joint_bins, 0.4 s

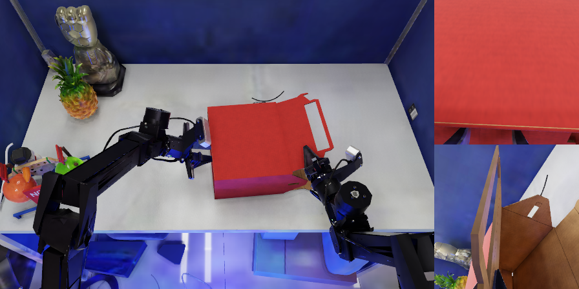R joints 2 90 20 67 -11 65, 399 -256 144, 97 22 -8, 2 -42 -91, 3. L joints -22 130 95 -14 53 45, 449 -26 74, 5 -89 -46, -100 -6 0, 31. Camera 4 -4 846, 52 -4 -85, -7 -100 0

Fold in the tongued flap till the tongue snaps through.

127 129 128 129 128 129 0 132 126 126 124 131 133 86
